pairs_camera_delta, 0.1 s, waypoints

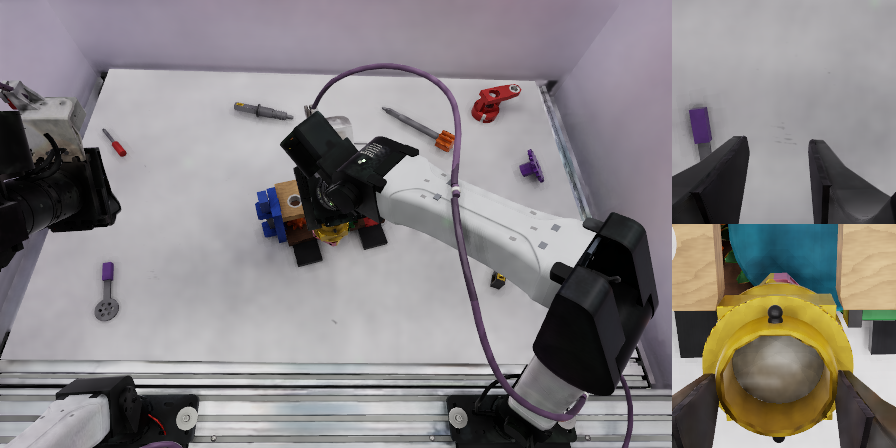R -9 -18 661, -17 -4 98, 96 -23 15, 50. L -339 -30 552, -9 -30 95, 100 -7 7, 28. Camera 704, 3 -46 -89

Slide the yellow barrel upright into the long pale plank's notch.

R: position x=-2 y=-10 z=+2 rotation rx=-0.6 ry=+0.3 rz=-0.5 grip=-41 | L: position x=+0 y=+0 z=+0 rotation rx=+0.2 ry=-0.8 rz=-0.3 grip=-1
